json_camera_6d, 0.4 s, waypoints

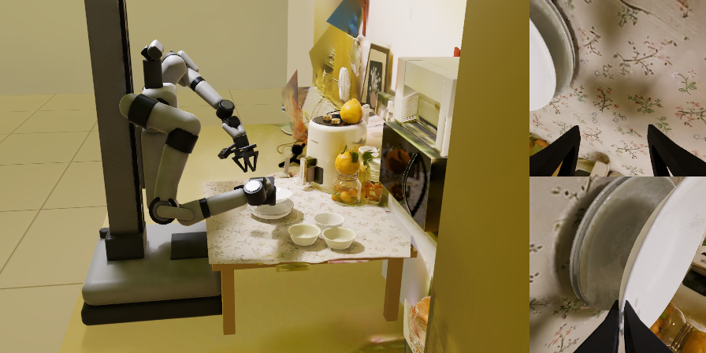R 19 87 1920, 21 44 88, 2 -90 44, 3. L -61 -29 2121, 28 95 14, -59 5 81, 53. Camera 825, 0 -94 -34
{"right": {"position": [0.019, 0.087, 1.920], "rotation": [-0.977, 0.072, 0.199, 0.023, -0.897, 0.441], "gripper": 0.003}, "left": {"position": [-0.061, -0.029, 2.121], "rotation": [-0.757, 0.310, -0.575, -0.590, 0.052, 0.805], "gripper": 0.053}}

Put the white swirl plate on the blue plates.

{"right": {"position": [0.024, 0.112, 1.934], "rotation": [-0.977, 0.070, 0.200, 0.027, -0.895, 0.444], "gripper": 0.000}, "left": {"position": [-0.061, -0.029, 2.121], "rotation": [-0.757, 0.311, -0.575, -0.591, 0.051, 0.805], "gripper": 0.054}}
